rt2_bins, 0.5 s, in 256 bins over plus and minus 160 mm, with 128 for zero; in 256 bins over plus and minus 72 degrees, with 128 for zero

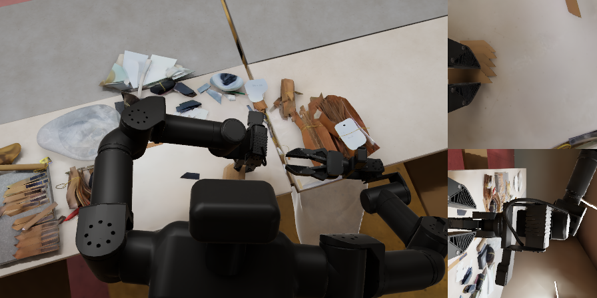R 345 -172 182, 0 100 0, 100 0 0, 33. L 346 -39 43, -1 10 -100, 0 -100 -10, 21. Camera -45 8 1295, 34 2 -94, 10 -99 2

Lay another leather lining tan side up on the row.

0 128 128 128 128 128 128 175 128 129 112 128 128 128 228
